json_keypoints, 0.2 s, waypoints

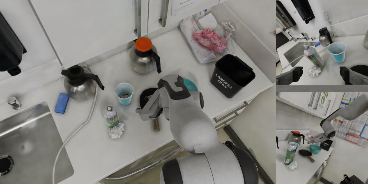R 541 183 190, 20 81 -55, 80 -45 -39, 78. Camera 84 206 1212, 46 0 -89, -2 -100 -1
{"arm": {"points": [517.4, 85.5, 256.0, 501.8, 205.3, 209.3, 580.3, 160.9, 171.4]}}

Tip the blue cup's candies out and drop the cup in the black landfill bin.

{"arm": {"points": [538.8, 97.6, 204.6, 535.9, 218.1, 157.0, 619.5, 171.8, 135.4]}}
